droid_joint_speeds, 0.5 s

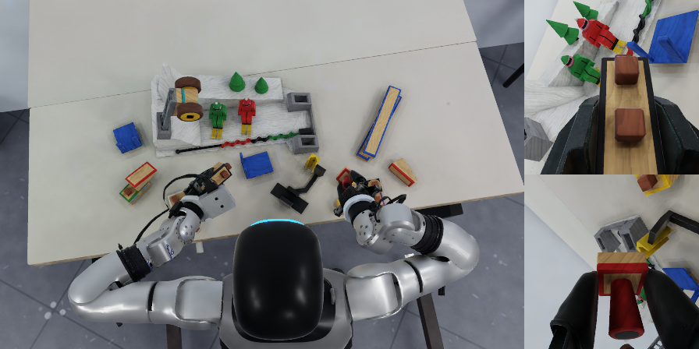R joints -32 -67 1 -59 -58 -85 76, 233 -149 137, 79 5 -61, -52 58 -63, 31. L joints -6 87 -17 -52 -32 34 11, 261 125 99, 79 -39 -46, -60 -45 -66, 31. Camera -32 36 1013, 31 -1 -95, -4 -100 0

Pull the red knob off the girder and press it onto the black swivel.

[0.62, -0.03, -0.63, 0.59, 0.18, 0.03, -0.25, 0.79, 1.57, -0.31, 1.31, 0.05, 0.16, -0.56, -0.24, 0.78]
